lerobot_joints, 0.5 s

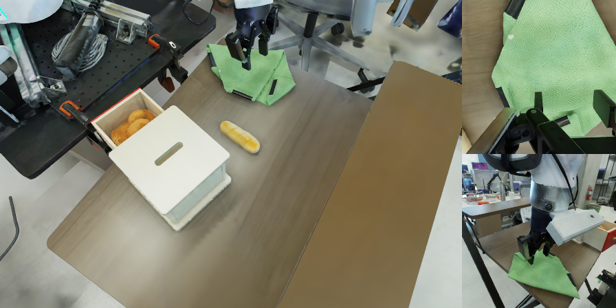R joints 26 49 6 -89 162 215 -137, 508 246 49, 17 -1 -99, 0 100 -1, 57. Camera 803 -166 558, -30 34 -89, 75 67 0
{"j1.pos": 25.7, "j2.pos": 49.2, "j3.pos": 6.1, "j4.pos": -89.2, "j5.pos": 162.0, "j6.pos": 214.8, "j7.pos": -136.5, "grip.pos": 65}

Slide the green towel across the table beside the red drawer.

{"j1.pos": 29.0, "j2.pos": 49.1, "j3.pos": 3.0, "j4.pos": -92.1, "j5.pos": 160.9, "j6.pos": 209.6, "j7.pos": -133.4, "grip.pos": 64}
